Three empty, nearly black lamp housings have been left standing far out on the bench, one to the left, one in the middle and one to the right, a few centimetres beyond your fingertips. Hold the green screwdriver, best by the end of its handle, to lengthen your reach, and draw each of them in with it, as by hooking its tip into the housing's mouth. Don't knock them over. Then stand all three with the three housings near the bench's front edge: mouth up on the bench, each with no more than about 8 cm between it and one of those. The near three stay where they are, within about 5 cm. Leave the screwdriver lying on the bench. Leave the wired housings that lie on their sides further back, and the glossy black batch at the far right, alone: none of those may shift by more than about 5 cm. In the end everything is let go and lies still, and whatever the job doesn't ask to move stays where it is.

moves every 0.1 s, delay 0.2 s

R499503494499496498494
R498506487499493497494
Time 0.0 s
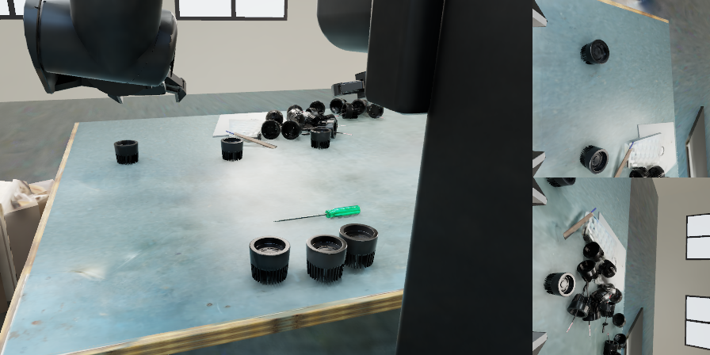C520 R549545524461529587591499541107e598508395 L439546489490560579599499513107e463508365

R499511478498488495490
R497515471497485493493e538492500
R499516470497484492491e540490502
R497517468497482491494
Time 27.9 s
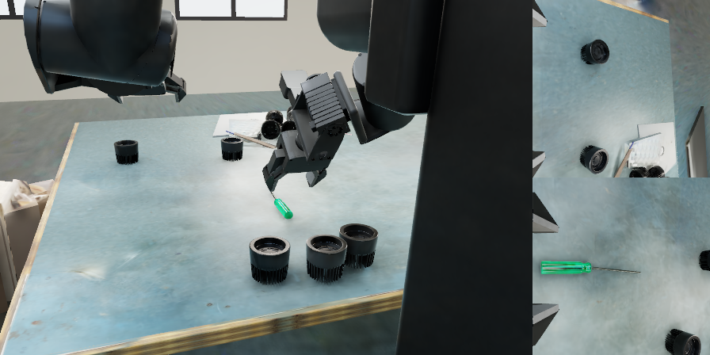C520 R511576446483579559596500529069e598509384 L439546489490560579599499513107e463508365

R508498526500499500505 L522510489498499500493
R511497537501499501508 L532515485497499498487e507503485
R512497538501499501506 L532516483496499498491e504502484
R513498538e508496529 L530516482496499500494
R513498538501499499506e507495530 L532515483496499500491
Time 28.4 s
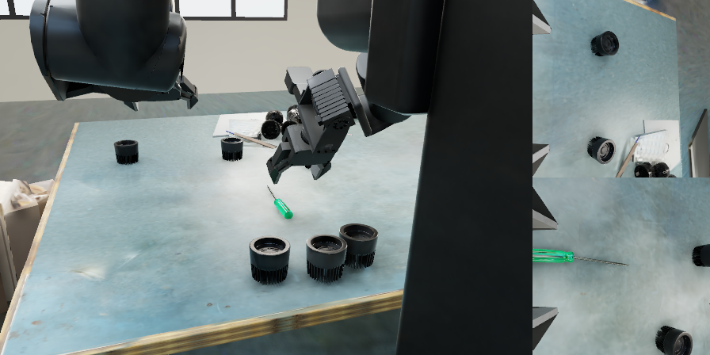C520 R514575456481579559595501530076e599509389 L447549485489562578599499516096e466509361

R512496540502499499505 L535516483496499499492e508502486
R511497537 L533515483497499498494e503501486
R508498525 L519510488
R508498525501499500505 L520510488498499500492
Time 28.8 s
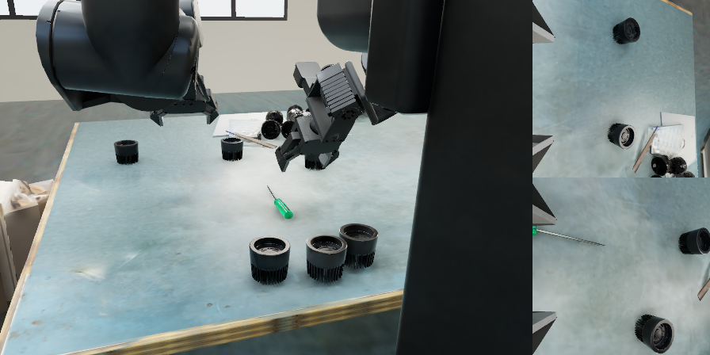C520 R518574470480578559595500532082e602507399 L459555479487566574598499518086e470510356

R509499529500498500505 L525511487497498500492
R514498539 L536515484497499498494e503500490
R509498525 L522509489e490499493
R508498525501499500500 L518511487497500501492
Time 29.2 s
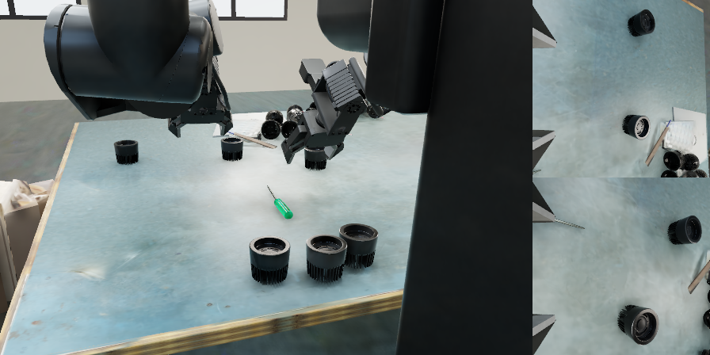C520 R522574481479578559594500533086e603505405 L469559474486568572598499520079e473510353

R509499529 L523512486497499500493
R514497538501499500500 L535515484497499498495e506500492
R509497525 L522510489e495499496
R509498524 L519511488497500500500
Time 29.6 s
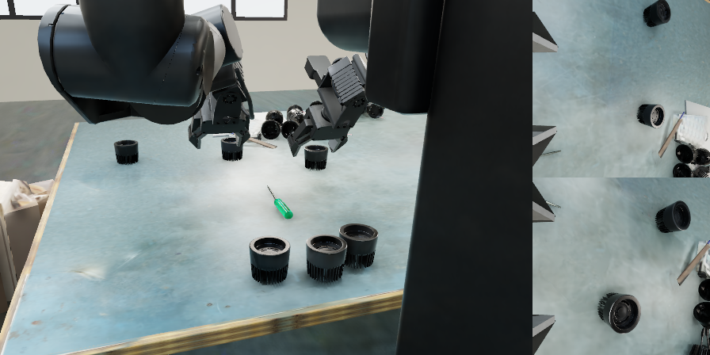C520 R525573492478578559594500535086e603503412 L478563468485571569598499522072e473510350

R509499529500499500500 L523512486497499500500
R512497537 L533515483497499499500
R509497526 L523510488e495500499
R508497525501499500500 L522510488497499499500e491500501
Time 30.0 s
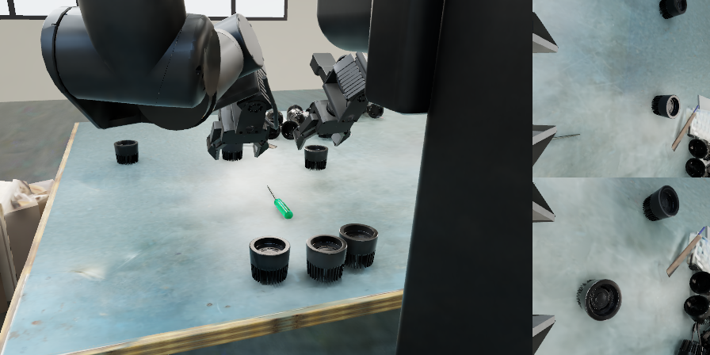C520 R529573502477577559593501536086e602501418 L486567463484573567597500523071e475510348

R509498530 L521511488497499501500
R513497534 L529512487
R508497524501499500500 L522509490498499499500e499500501
R503499510 L518509490e494500504
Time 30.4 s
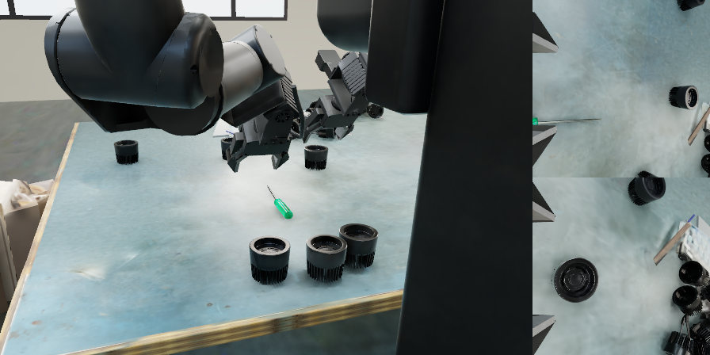C520 R533572514476577559593500537086e601498424 L496572458483575564597500525071e475510347

R502501502 L513506494499500501500
L514506493
L513505494499499499500
L511505494e492500506
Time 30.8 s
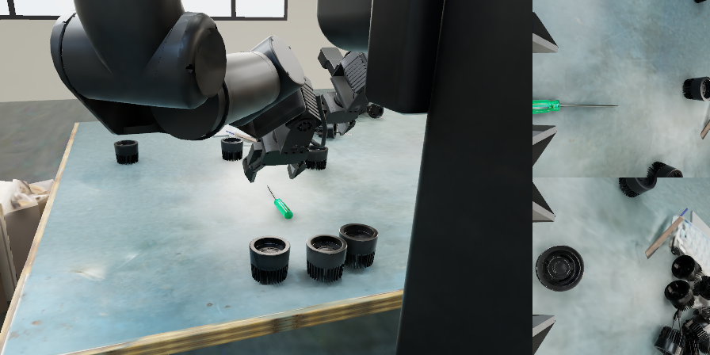C520 R534571518475576560593500538086e600496427 L503575455483577562596500527071e475510348

L509504495e487500508
L504503498499501502500
L505502498
L507502498
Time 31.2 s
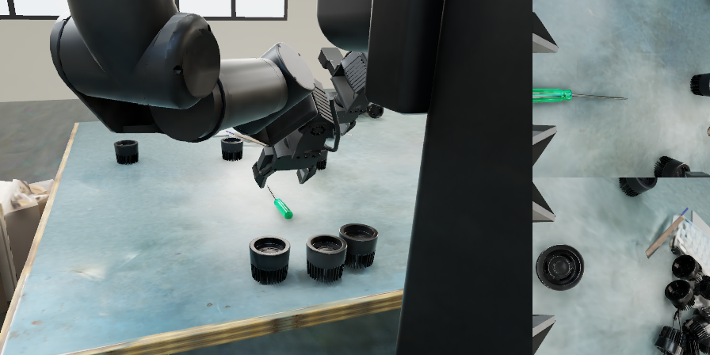C520 R534571518475576560593500538086e600496427 L507577452483578560596500528071e474510349

L507503498499499499500e492500507
L505502498e491500507
L498499502
L498499501
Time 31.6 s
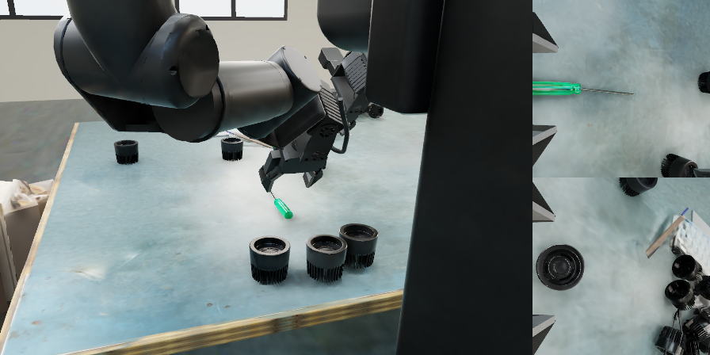C520 R534571518475576560593500538086e600496427 L510578451483579559596499529071e474510350

hold
hold
hold
L500510501501500501488
L501518501501500500488
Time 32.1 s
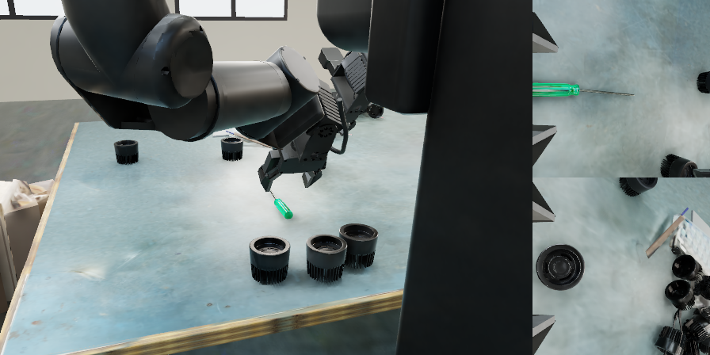C520 R534571518475576560593500538086e600496427 L509578451483579559596500528071e473510351

L502515498499500500491
L502511500500500500486e495500509
L502512501500500500488e493500511
L498513501500501501492
